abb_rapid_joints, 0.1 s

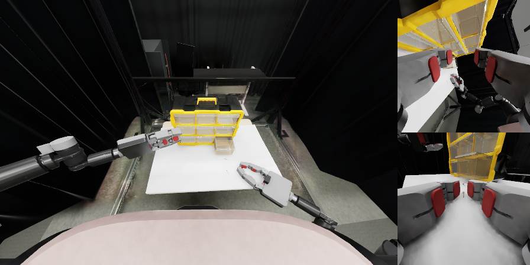R joints -115 75 -88 58 -48 73 -148, 375 -258 19, 63 78 -7, 78 -63 -1, 24. L joints -106 -36 139 -107 -157 22 39, 459 99 223, 44 -90 -9, -24 -21 95, 61. Torso joints 21. Base. Camera 78 -1 675, 66 -1 -75, -1 -100 0
T_ROB_R: MoveAbsJ [-115.3,75.2,-88.5,58.4,-48.1,73.4,-147.6], vmax, fine, tool0;
T_ROB_R: g_MoveTo 24.2;
T_ROB_L: MoveAbsJ [-105.7,-36.3,139.3,-107.1,-156.8,22.3,38.9], vmax, fine, tool0;
T_ROB_L: g_MoveTo 60.5;
Set_torso [20.7];
Set_base [0.0,0.0,0.0];

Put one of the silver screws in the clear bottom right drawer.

T_ROB_R: MoveAbsJ [-115.2,75.2,-88.6,58.3,-48.1,73.4,-147.7], vmax, fine, tool0;
T_ROB_R: g_MoveTo 4.8;
T_ROB_L: g_MoveTo 60.4;
